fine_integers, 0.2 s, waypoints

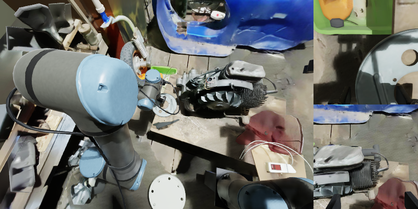R 375 -366 510, 48 -1 -87, 2 -100 2, 88. L 413 170 19, 0 6 -100, -13 -99 -6, 67. Camera 76 -5 850, 35 18 -92, 21 -97 -11
37492,-36566,50976,30251,348,7818,8760,41258,16995,1894,-30743,2020,-11,6684

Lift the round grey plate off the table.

37493,-36566,50976,30251,348,7818,8760,41257,16994,1623,-30724,2026,15,6729
